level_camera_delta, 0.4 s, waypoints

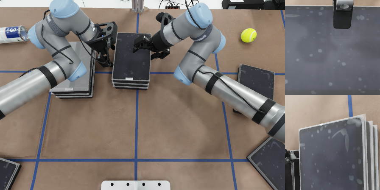R 9 689 443, -58 81 4, 81 58 -5, 88. L -116 720 446, 40 92 -3, -5 -1 -100, 88. Camera 793, 2 94 35, 100 -2 0

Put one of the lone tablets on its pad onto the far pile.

R505505497500499501499 L493504501500501500500
